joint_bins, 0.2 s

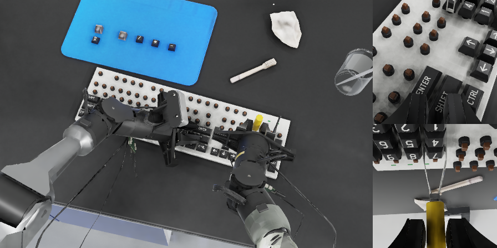R joints 32 114 -74 -71 29 -84, 477 -107 99, 79 -5 -61, 6 100 1, 14. L joints -17 128 -87 -68 43 103, 458 24 43, 25 -73 -64, -94 -33 0, 10. Camera 114 -38 990, 36 8 -93, 21 -98 0

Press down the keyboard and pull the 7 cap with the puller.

129 131 129 125 129 133 0 128 128 128 128 128 128 27
